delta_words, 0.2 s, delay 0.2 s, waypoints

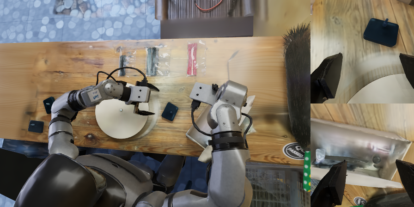R 84 610 67, 0 100 -2, 41 2 91, 69. L -130 674 96, 73 67 -15, -17 -4 -99, 79. Camera 708, -18 97 13, 98 19 0

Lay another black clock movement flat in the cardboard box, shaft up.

R left 14 away 1 ccw 8 open 1 L left 17 up 17 away 15 tipaway 1 ccw 9 tipright 2 open 1
